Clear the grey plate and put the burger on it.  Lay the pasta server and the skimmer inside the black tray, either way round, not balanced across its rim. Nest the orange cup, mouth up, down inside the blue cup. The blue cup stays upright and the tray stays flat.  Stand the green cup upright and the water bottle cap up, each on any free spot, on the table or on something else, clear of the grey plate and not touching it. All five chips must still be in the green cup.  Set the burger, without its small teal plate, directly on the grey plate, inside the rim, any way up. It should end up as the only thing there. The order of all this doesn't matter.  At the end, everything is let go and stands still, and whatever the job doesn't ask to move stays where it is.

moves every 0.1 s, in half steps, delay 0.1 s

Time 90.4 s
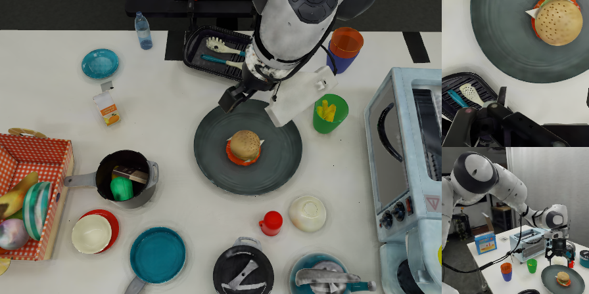C564 R516671361483596520423500436088e535551453

hold
hold
hold
hold
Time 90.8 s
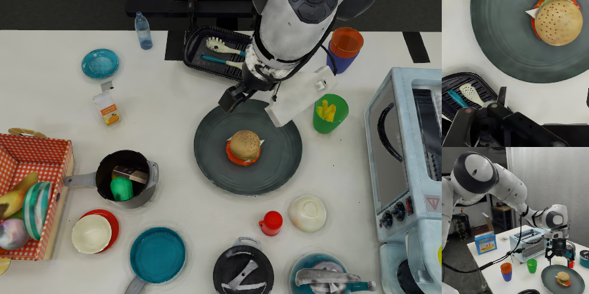C564 R516671361483596520423500436088e535551453

done
